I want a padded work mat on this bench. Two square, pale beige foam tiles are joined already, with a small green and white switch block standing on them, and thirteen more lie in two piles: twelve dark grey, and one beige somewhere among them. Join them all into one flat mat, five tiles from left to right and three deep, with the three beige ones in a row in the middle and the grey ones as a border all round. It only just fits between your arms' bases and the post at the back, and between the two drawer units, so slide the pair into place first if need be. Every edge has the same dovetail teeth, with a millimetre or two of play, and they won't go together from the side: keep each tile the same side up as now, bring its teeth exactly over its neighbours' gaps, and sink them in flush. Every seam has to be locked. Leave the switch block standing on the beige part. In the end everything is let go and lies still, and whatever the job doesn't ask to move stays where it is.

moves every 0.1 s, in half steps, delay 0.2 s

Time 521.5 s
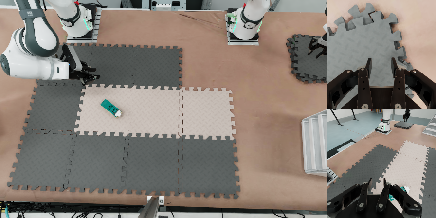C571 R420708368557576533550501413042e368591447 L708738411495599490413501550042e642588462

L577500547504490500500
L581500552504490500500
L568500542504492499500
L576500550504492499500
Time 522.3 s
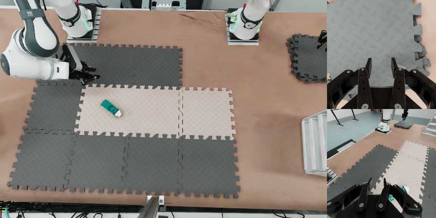C571 R420708368557576533550501413042e368591447 L725738423495599488409501540042e646590454

L568500546504492499500
L573500555504492499500
L579500557504490499500
L564500548504494500500
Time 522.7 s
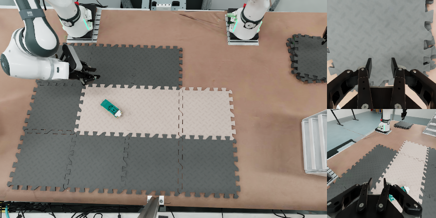C571 R420708368557576533550501413042e368591447 L733738429496599487407500536042e649592450

L573500553504492500500
L578502555503492501500
L567502544502494499500
L574508550504494500500
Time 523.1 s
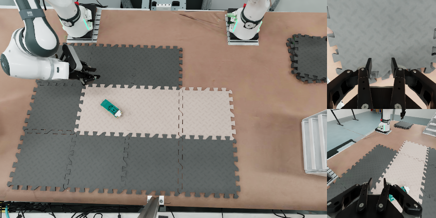C571 R420708368557576533550501413042e368591447 L740738436496599487405500531042e653594447

L581510552504492500500
L567510540504494500500
L571516539504496500500
L569520533
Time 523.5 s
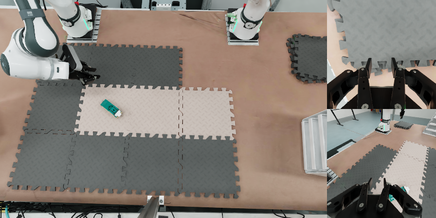C571 R420708368557576533550501413042e368591447 L749738442497599486404500527042e659597444

L569522528504498500500
L557518525
L551518521
L545516517
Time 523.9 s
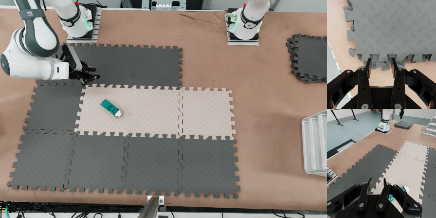C571 R420708368557576533550501413042e368591447 L756740445497599486403500524042e665602441

L542514514
L538514515
L536512516
L534512515
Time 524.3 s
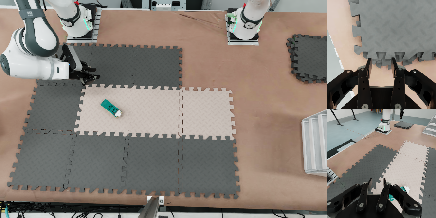C571 R420708368557576533550501413042e368591447 L761742446497599487403500524042e669605439

L534510515
L534510515
L527508513
L522504513
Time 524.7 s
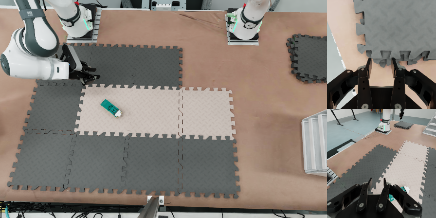C571 R420708368557576533550501413042e368591447 L764744446497599487403500524042e671607438

L518502512
L515500511
L513500512
L513500512
